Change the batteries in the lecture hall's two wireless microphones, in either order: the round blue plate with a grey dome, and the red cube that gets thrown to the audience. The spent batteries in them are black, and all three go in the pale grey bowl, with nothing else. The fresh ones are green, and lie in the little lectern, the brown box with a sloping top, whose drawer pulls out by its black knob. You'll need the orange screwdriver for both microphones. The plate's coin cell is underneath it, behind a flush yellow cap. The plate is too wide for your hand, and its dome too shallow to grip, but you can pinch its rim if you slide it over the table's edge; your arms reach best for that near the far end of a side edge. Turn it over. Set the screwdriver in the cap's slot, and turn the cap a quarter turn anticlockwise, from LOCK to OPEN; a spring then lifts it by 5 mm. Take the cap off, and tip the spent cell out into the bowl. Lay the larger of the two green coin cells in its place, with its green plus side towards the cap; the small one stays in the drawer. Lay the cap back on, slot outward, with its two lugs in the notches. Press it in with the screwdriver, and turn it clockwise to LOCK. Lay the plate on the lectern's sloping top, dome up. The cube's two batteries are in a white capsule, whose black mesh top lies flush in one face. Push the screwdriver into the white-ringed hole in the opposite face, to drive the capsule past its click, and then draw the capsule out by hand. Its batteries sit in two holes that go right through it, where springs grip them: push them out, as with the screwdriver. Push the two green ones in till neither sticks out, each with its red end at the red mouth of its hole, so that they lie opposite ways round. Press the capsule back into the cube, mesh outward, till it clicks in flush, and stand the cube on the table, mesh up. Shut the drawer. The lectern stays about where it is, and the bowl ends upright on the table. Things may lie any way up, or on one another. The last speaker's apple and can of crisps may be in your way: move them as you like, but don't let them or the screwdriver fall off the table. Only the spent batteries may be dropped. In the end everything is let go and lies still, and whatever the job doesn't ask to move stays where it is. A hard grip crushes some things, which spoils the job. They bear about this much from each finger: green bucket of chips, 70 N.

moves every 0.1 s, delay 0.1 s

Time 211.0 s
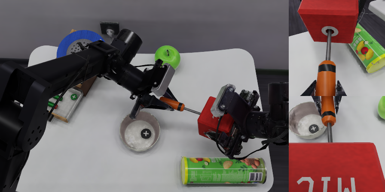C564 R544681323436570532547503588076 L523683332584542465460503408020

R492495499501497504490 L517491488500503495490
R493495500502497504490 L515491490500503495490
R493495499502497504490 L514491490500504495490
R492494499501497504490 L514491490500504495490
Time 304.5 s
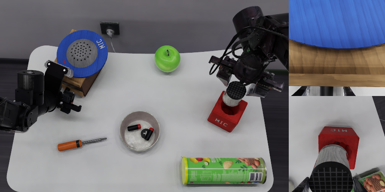C564 R560678343502600505589501455048 L447712358527573563592501460035

R502508493495500500490 L501499506
R502505493495500500490 L501499504
R502504492496500500490 L501498504
R501503492496500500490 L501498504
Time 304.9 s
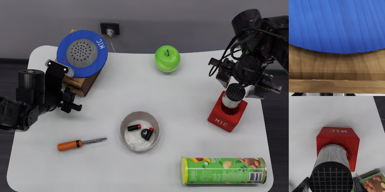C564 R561680343502600504589500454048 L447712358527573563592501460035

R501502492496500500490 L501499504
R502501492496500500490 L501498504
R501501494496500500490 L501498504
R500501496 L501498504
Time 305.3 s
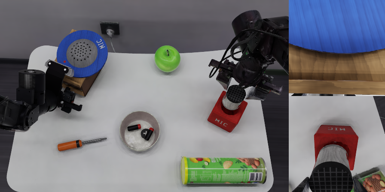C564 R561681342502600502589499454048 L447712358526573563592501461035

R500501498 L501497504
L501497503
L500497503
L500497503
L500497503
L500497503
L500497503
L500498503
L500498502
